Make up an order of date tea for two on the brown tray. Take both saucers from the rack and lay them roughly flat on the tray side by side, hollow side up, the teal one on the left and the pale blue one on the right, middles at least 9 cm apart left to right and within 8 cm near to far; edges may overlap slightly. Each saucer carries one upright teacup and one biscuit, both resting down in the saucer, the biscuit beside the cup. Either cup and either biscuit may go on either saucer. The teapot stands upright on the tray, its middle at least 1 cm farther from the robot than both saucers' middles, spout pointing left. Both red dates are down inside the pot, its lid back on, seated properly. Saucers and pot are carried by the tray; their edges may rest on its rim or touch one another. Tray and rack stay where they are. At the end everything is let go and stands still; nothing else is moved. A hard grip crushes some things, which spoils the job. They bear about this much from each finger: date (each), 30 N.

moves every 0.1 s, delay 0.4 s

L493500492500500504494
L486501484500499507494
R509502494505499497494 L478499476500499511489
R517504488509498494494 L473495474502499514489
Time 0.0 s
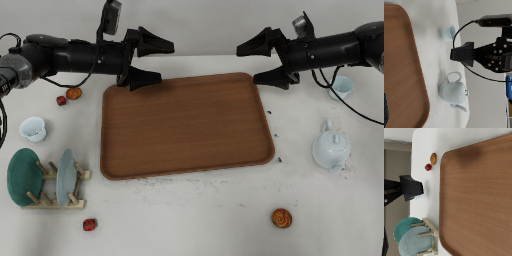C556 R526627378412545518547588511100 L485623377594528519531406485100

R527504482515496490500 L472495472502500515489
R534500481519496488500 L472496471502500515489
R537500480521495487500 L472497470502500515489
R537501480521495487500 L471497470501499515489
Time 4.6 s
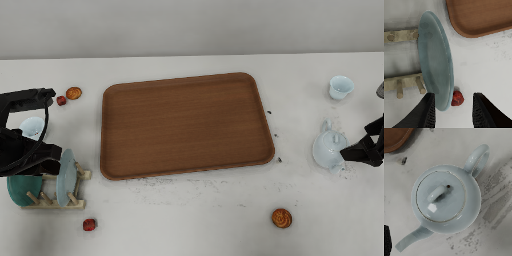C556 R577643341457586527573516566094 L436631321533592519594468488028

R488518505 L504507505
R492512503 L504503503500501499494
R494508501 L503503503500501499494
R495505500 L503503503500501499489
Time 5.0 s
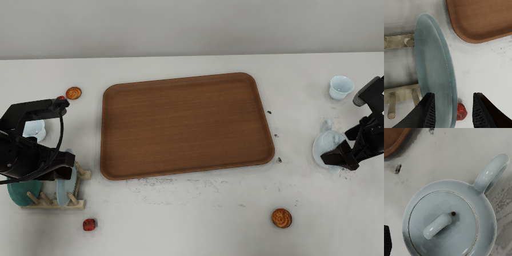C556 R572652343457586526573517566094 L438638323534592520594468488028

R495505499 L503502503500500499489
R495505499 L502501503501500499490
R497503499 L501500503501500500493
R498502500 L501500502501500500494
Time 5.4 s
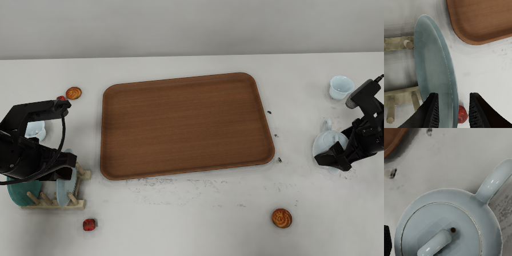C556 R570655345457586527573516566094 L438639323534592519594468488021

L500500501500500500495
L500500501500500500495
hold
hold
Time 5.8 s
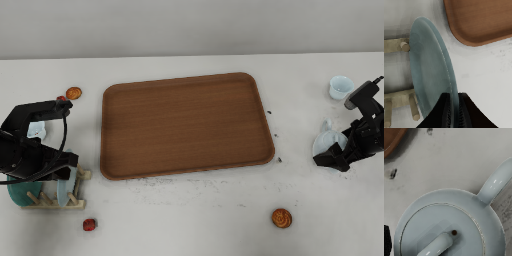C556 R570656344456586526573518566094 L439639323534592519594468487006

R500499500500500500494 L500500501500500500504
R500499500500499500494
R500499500500500500489
R500499500500500500489
R500499500500500500489
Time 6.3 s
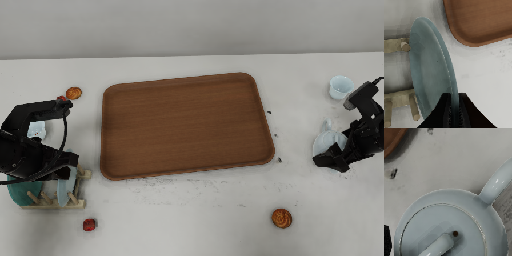C556 R570656344456586526573518566093 L439639324534592520594468487005

R500499500500500500489
R500500500500500500489
R500500500500500500489
R500499500500500500494
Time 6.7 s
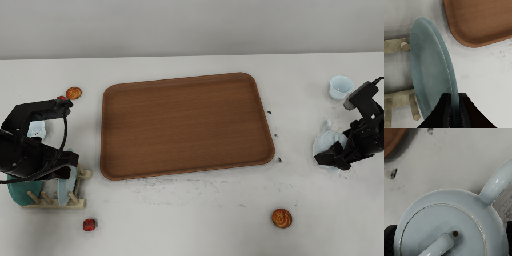C556 R570656344456586526573518566078 L439639324535592520594468487005

R500500500500500500494
R500500500500500500494 L500492499
R500500500500499500504 L500485499
R500490500 L500473499
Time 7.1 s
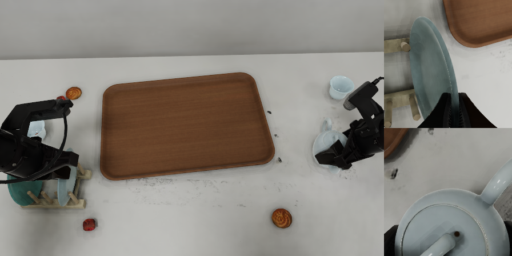C556 R570656344456586526573518566073 L439639324535592520594468487005

R500481500500500500500 L500464497
R500472500 L499463496
R499464503 L499466495
R499471504 L499478495
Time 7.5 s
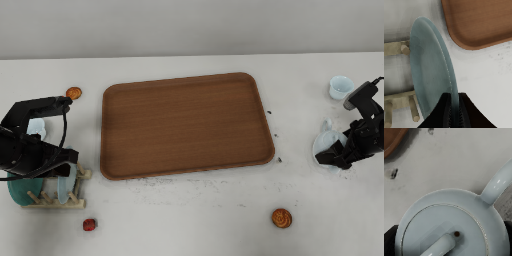C556 R570656344456586526573518566073 L439638325535592520594467487005

R499481504 L498488495
R499489503 L498494495
R499491503 L498495496
R499491504 L498495497
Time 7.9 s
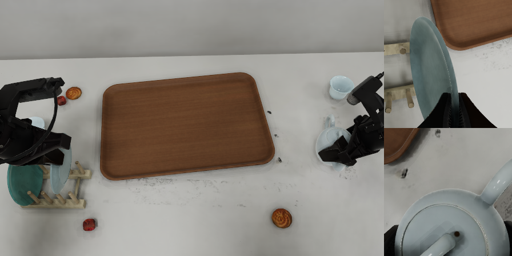C556 R570651343456587524573519565073 L439627325535591520593467487005

R499491504 L498495497
R500492504 L498496498
R500494502 L499498498
R500497501
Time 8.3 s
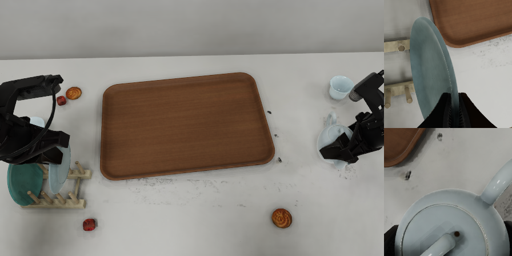C556 R570649343456587524573519565073 L439626325535592519593467487005

hold
hold
hold
L510497503503504503500
